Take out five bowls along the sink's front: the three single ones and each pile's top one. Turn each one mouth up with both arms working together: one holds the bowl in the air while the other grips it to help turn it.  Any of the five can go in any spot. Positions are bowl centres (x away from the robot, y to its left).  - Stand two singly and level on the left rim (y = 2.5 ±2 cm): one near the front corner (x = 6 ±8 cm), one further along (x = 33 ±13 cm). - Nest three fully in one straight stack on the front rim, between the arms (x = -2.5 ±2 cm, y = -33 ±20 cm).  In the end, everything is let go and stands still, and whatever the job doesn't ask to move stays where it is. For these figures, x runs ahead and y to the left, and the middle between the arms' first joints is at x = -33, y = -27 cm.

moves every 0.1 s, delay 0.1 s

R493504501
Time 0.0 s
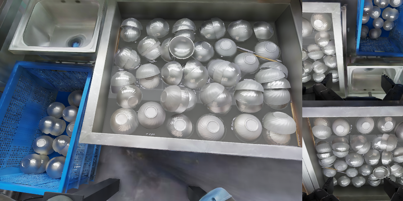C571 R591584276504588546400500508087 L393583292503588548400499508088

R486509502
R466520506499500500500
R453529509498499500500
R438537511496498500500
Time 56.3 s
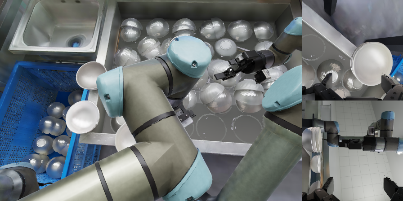C571 R556638324409476466523403509087 L496640279477596485420472447088

hold
hold
hold
hold
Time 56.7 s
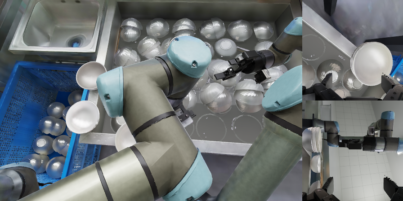C571 R556638324409476466523403509087 L496641279477596485420472447088

done
